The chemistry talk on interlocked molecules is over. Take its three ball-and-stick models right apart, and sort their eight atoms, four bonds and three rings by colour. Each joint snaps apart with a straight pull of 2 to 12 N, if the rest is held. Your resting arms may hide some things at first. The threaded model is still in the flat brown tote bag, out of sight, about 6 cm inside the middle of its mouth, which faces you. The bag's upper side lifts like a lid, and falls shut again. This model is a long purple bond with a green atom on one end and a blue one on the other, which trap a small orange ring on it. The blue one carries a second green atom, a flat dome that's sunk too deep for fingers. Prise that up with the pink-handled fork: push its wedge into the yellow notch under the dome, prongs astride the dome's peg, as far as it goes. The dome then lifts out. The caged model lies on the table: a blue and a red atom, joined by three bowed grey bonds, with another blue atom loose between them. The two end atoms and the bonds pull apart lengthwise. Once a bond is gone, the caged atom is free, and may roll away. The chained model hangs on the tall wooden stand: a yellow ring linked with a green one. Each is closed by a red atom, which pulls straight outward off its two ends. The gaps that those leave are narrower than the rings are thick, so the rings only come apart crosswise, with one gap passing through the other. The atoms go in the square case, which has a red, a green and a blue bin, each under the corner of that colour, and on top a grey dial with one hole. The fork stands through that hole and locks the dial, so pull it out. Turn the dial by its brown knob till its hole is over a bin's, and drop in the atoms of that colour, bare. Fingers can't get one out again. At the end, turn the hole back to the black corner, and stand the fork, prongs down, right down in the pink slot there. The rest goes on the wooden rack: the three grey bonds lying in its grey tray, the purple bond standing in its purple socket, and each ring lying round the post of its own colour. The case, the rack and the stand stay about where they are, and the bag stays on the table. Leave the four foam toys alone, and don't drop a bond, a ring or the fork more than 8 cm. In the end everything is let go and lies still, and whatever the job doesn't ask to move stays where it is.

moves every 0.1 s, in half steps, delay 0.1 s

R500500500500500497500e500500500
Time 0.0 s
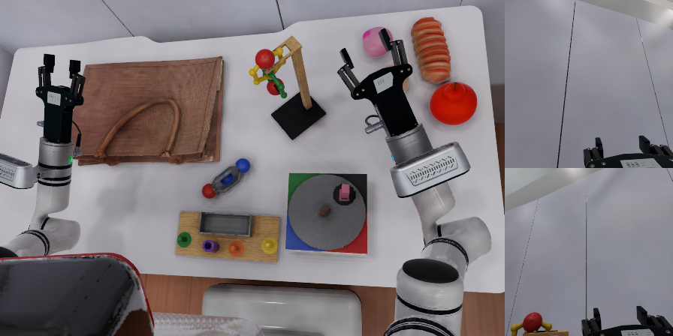C571 R508635328463459583592496539054e520625237 L381632335527456586594494467054e372624242

R499500501500500492500e503498503
R496500504504498483500e507496505
R490502506504498475500e517492507
R497504508506498465500e514492509
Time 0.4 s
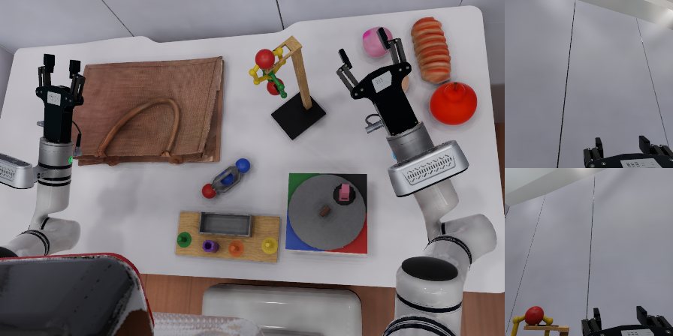C571 R507635329460461583591488539054e520624238 L381632335527456586594494467054e372624242

R497500511508498455500e513490512
R496498514511496450500e515488514
R496494517518496442500e522484515
R499494517519494437500e525482516
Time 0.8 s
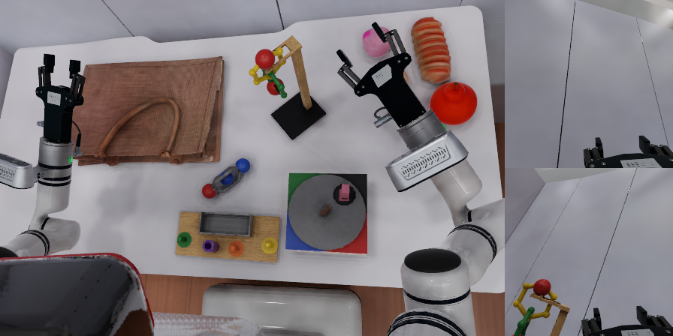C571 R506636330449470580583461539054e522623240 L381632335527456586594494467054e372624242

R505486520525494429500e522480518
R503482521530492425500e520478520
R502476523534488421500e523476523
R499470523539486417500e524472521
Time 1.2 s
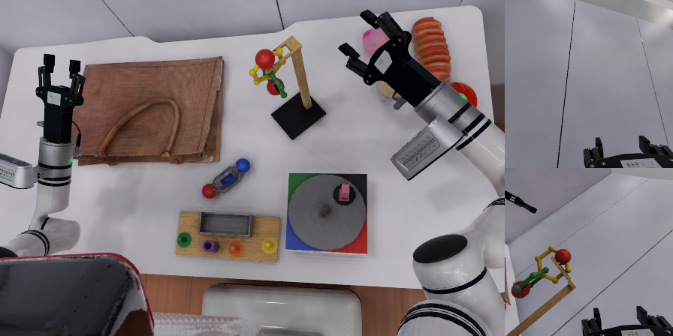C571 R505635334431490572545416530054e527618244 L381632335527456586594494467054e372624242

R497462524546482413500e523472523
R489460523552478414500e524468524
R485454522555474414500e524464524
R478452517556470413500e523464523
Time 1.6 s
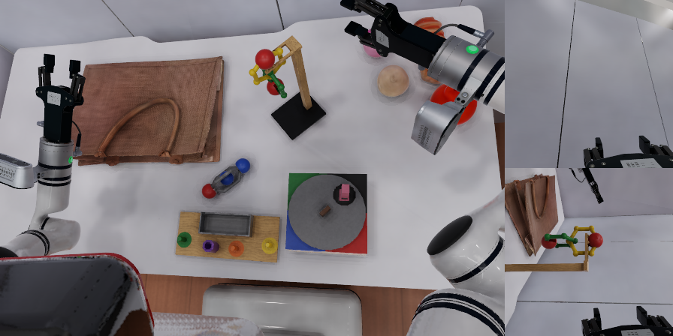C571 R503630337423511563490401505054e531613248 L381632335527456586594494467054e372624242

R471452513559464413500e523462523
R463454506561458416500e521458524
R455458500563454417500e520456522
R449466491561448419500e520456520
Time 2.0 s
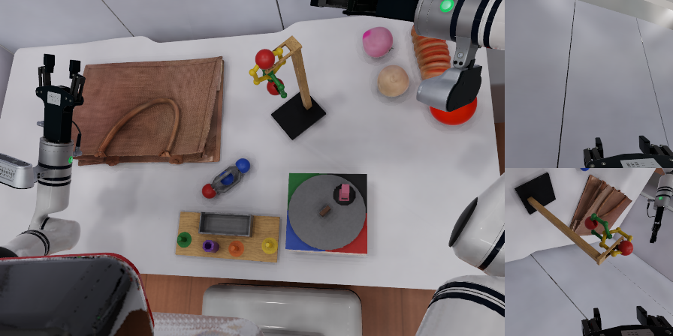C571 R496623339422536552440432457054e535606252 L381632335527456586594494467054e372624242

R446476481560442420500e520454520
R446486473558438424500e519454518
R445498463554434428500e516454515
R450512453549432432500e516454512
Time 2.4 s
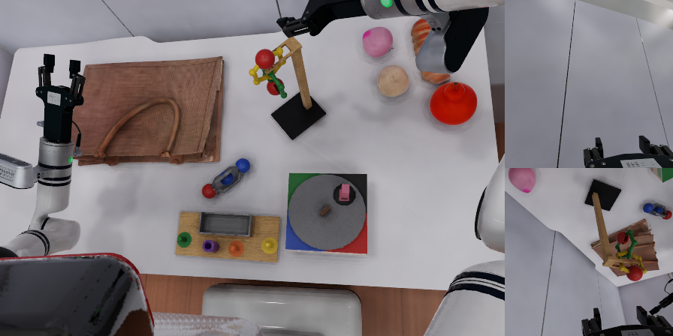C571 R483620334432562540452504412054e539596256 L381632335527456586594494467054e372624242

R459522445546430435500e515454511
R468536437539428438500e514454509
R480546432533428441500e511454509
R491550427527430446500e509454508
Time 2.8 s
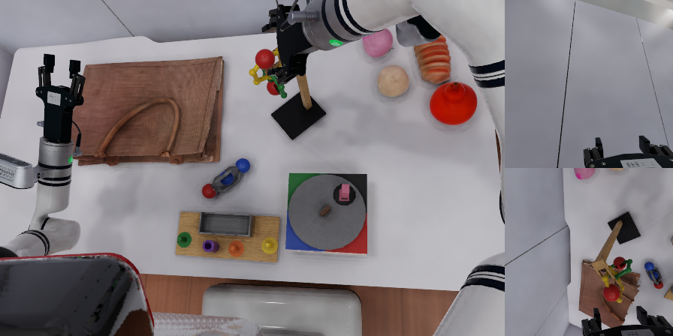C571 R475627321448580529513541410054e542587258 L381632335527456586594494467054e372624242

R506554422521430449500e510456505
R519554422514432453500e508456506
R527554422510434457500e507458505
R536552423506440462500e507462502
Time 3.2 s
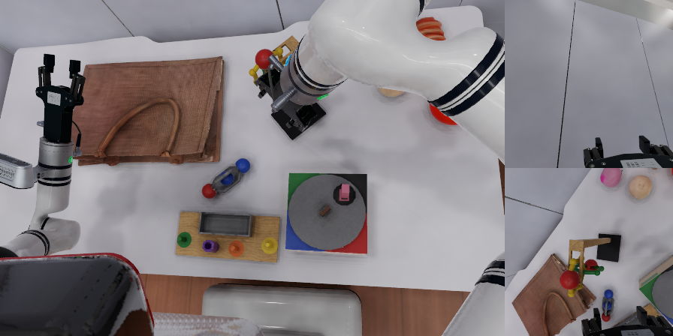C571 R476640304467593518568537437054e544579259 L381632335527456586594494467054e372624242

R543546425502444466500e507464499
R548542428499448469500e506466500
R549534435497454473500e504470499
R547528439496460477500e504474499
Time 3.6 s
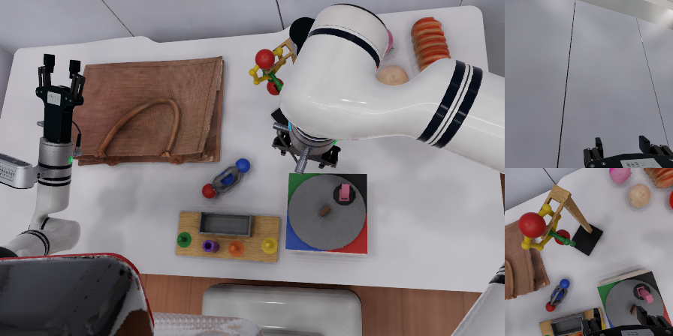C571 R484649289483598509592519467054e545573260 L381632335527456586594494467054e372624242

R544522447494466481500e501476499
R538518455494472484500e501480499
R532512466496478487500e500484500
R523508474498484491500e500488500
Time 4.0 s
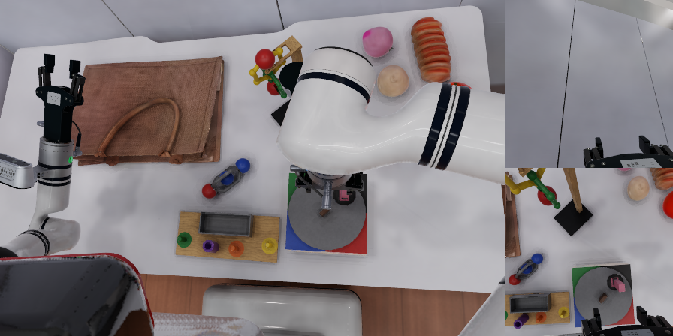C571 R494655277497600501600503493054e546569259 L381632335527456586594494467054e372624242

R515504487497490494500e500492500
R506500497e500496500
hold
hold
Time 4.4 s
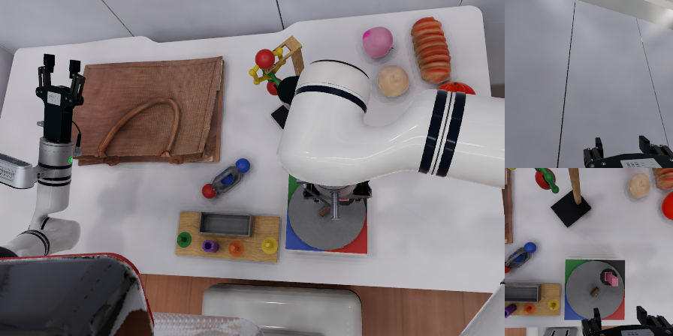C571 R496656274500600500600500499054e546567259 L381632335527456586594494467054e372624242

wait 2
L503498500e500500500
L506492500501504501500e499498501
L514484501503510503500e496498504
L521474503504516504500e494496505
L531466502505522506500e494494508
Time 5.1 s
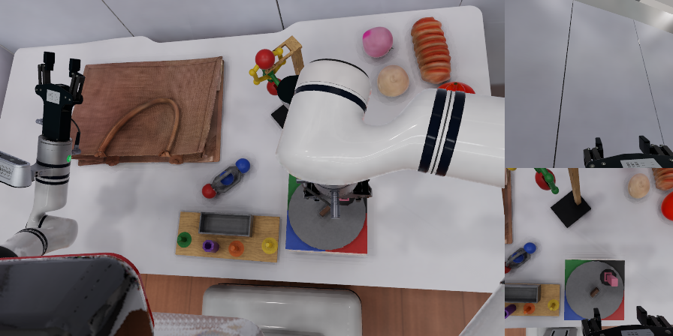C571 R496656274500600500600500499054e546567259 L382631335530456585593495465054e371624242

L538460498505528509500e495496507
L547458496505532512500e497496505
L553456493505534514500e498498504
L562456488503538516500e498498504
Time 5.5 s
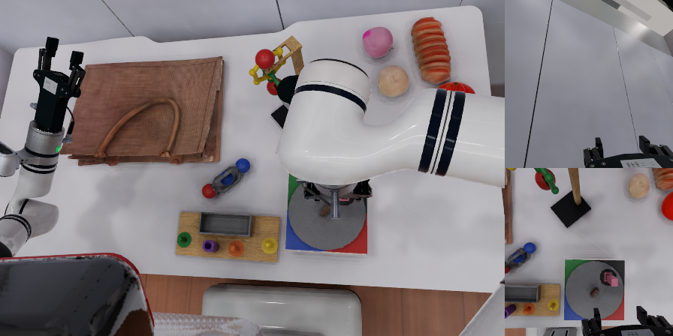C571 R496656274500600500600500499054e546567259 L391623335550455574583501445054e368621245

L569460481500540518500e492492509
L574464474499544523500e488488513
L576470467499546525500e485482519
L580476461496546528500e483480520
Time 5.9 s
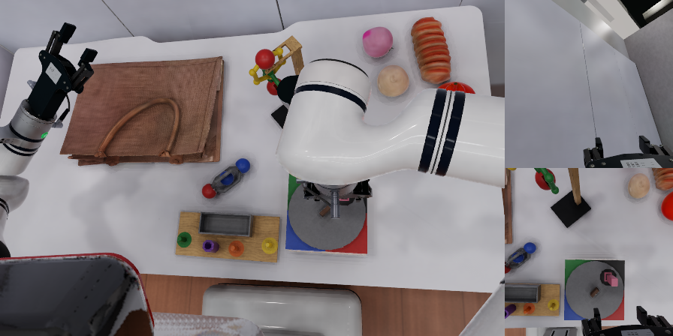C571 R496656274500600500600500499054e546567259 L405615331575463555562510422054e367620246

L579482454491546532500e485484516
L575494446489544536500e486482518
L571504442488544540500e486478520
L567516434486542545500e485476522
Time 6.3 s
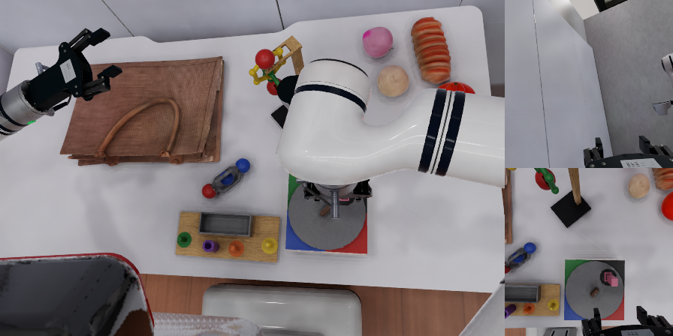C571 R496656274500600500600500499054e546567259 L422612320595486529531512406054e364616250

L558524432486536547500e485478519
L547536429484532552500e485478516
L535544428486528553500e485476519
L524550431487524554500e486474518
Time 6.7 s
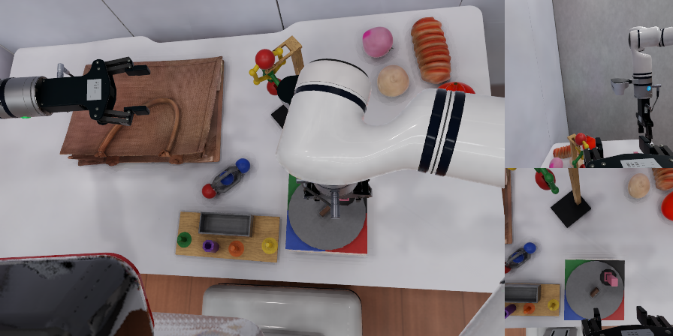C571 R496656274500600500600500499054e546567259 L432617308599516506505506400054e362612253

L511554434488520556500e488474519
L498556438491516556500e488472519
L488556441494510556500e488474516
L479554446497506554500e488474513
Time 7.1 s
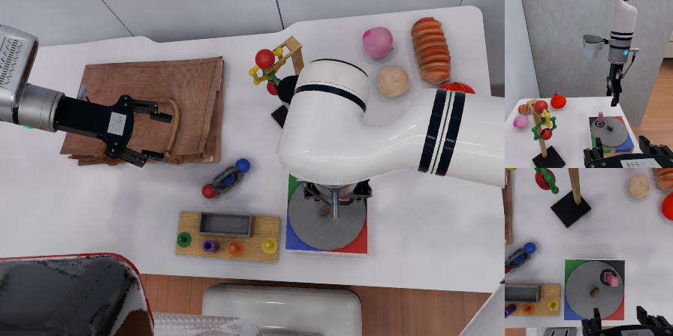C571 R496656274500600500600500499054e546567259 L436629291582556487490492401054e359607257

L472552453500504551500e489474515
L464550460501502550500e491474514
L458546465504500547500e491474514
L456540472509498543500e491476511
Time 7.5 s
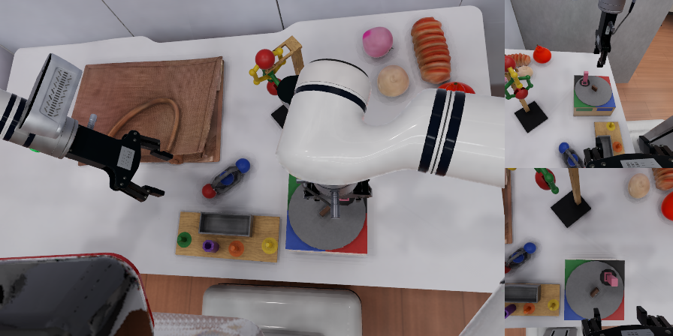C571 R496656274500600500600500499054e546567259 L430640281557581484492486401054e357602260

L455536476511496539500e491478511
L456530480511496536500e492478509
L454526485511496530500e494478508
L458520489513496526500e493482507
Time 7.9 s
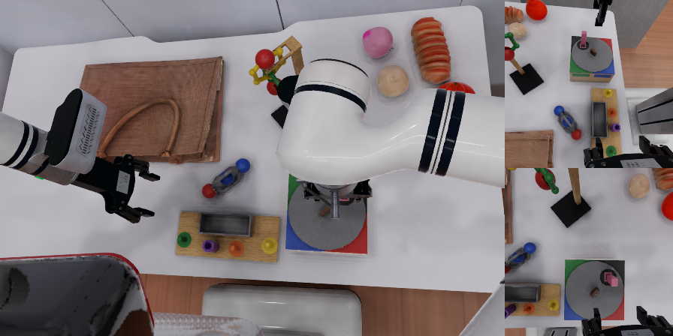C571 R496656274500600500600500499054e546567259 L422647275533594490498490401054e356597262

L462516491510494523500e494484505
L468512494510496520500e497484505
L470510497510498515500e496488504
L476508497509498510500e496490501
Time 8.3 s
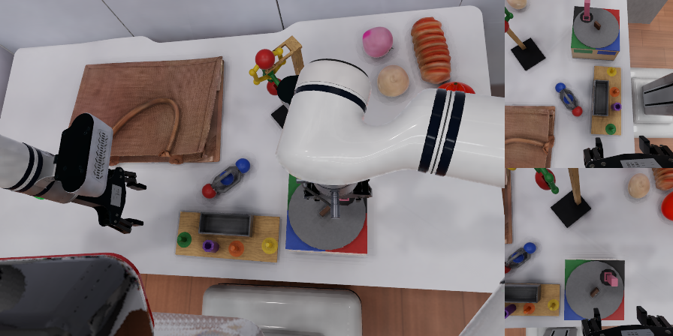C571 R496656274500600500600500499054e546567259 L415650272520598496503495400054e355594263

L482506500505498509500e497492503
L489502502503498506500e500494503
L496500504e501498501
hold
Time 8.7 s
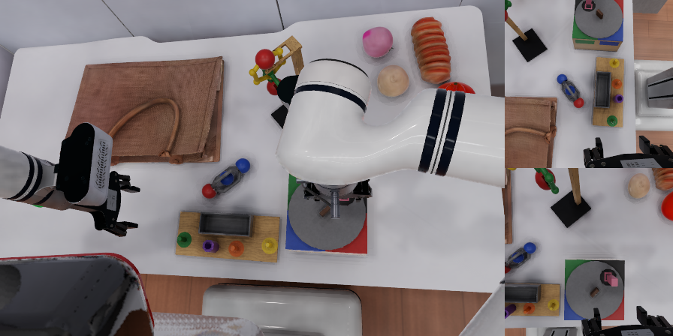C571 R496656274500600500600500499054e545567259 L412651272514599500504499400054e354593264

hold
hold
hold
hold
hold
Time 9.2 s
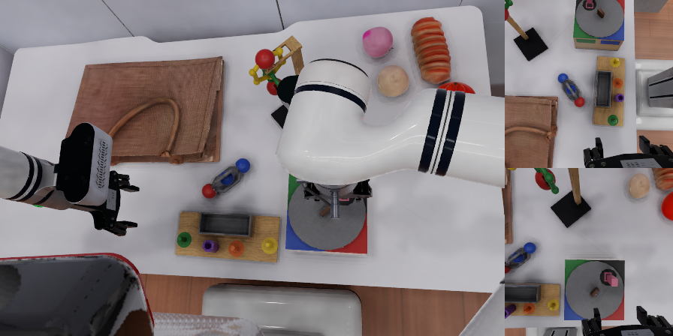C571 R496656274500600500600500499054e545567259 L412651272514599500504499400054e354593264

hold
L494506505499484499472
L491510511497468497472
L488514513499460496482
L488514513499460496500e474500480
